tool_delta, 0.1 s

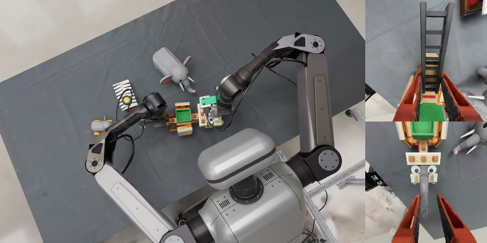R 149 1051 285, -3 100 3, -8 -4 100, 31. L -95 1169 257, -1 100 0, -10 0 100, 31. Camera 1281, 0 98 21, 100 0 0

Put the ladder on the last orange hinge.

R500500500500500500499 L499496510501500499488
